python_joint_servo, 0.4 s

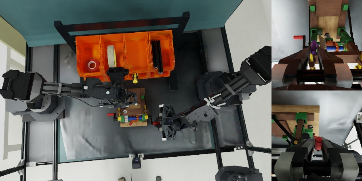R joints 31 -4 26 -18 48 -137, -164 -110 171, 1 43 -90, -100 2 0, 10. L joints -9 13 -14 1 91 -97, -66 52 240, 0 0 -100, -4 -100 0, 11. Camera -198 -10 1043, 22 -1 -98, -8 -100 0
right.servo_j([0.549, -0.076, 0.451, -0.313, 0.834, -2.392])
right.gripper.move(0.010)
left.servo_j([-0.162, 0.227, -0.242, 0.011, 1.592, -1.701])
left.gripper.move(0.011)

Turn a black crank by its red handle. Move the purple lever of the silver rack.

right.servo_j([0.452, -0.161, 0.492, -0.257, 0.847, -2.521])
right.gripper.move(0.000)
left.gripper.move(0.010)
